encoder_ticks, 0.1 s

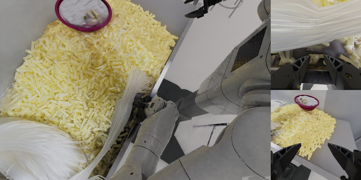R joints 5 49 -31 -122 49 8 33, 266 -405 202, 75 32 -58, 40 -92 2, 89. L joints 21 -34 39 -127 -108 -17 62, 265 185 16, 42 2 -91, 5 -100 0, 49. Camera 217 295 768, 14 -26 -96, -88 -48 0
2105,2607,1700,663,2606,2142,2423,89,2292,1663,2496,598,817,1857,2752,49

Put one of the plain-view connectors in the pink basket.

2105,2607,1700,663,2606,2142,2423,89,2286,1668,2494,587,815,1861,2760,5
